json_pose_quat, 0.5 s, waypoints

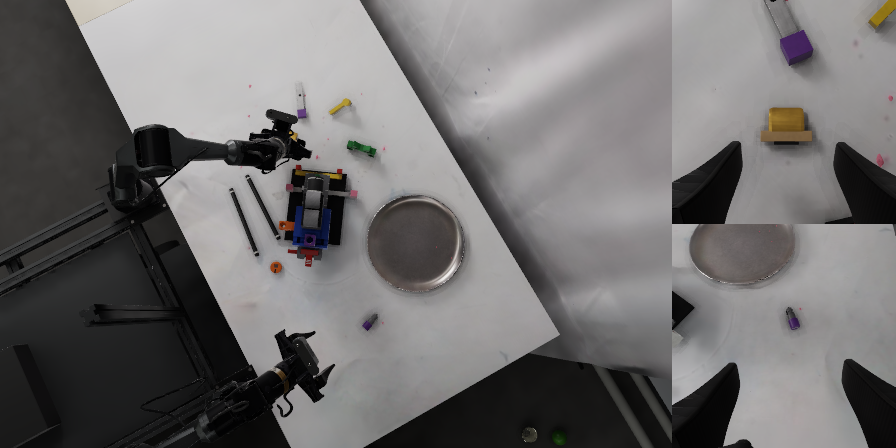R 236 -282 210, 69 4 -73, 6 -100 0, 77. L 414 239 45, 33 31 -89, 69 -73 0, 67. Camera 310 -223 1442, 8 14 -99, 88 -48 0
{"right": {"position": [0.236, -0.282, 0.210], "rotation": [0.012, -0.929, -0.026, -0.369], "gripper": 0.077}, "left": {"position": [0.414, 0.239, 0.045], "rotation": [0.088, -0.904, -0.359, -0.216], "gripper": 0.067}}

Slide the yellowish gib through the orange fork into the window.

{"right": {"position": [0.229, -0.284, 0.193], "rotation": [0.007, -0.940, -0.027, -0.341], "gripper": 0.078}, "left": {"position": [0.421, 0.244, 0.028], "rotation": [0.084, -0.903, -0.361, -0.218], "gripper": 0.068}}
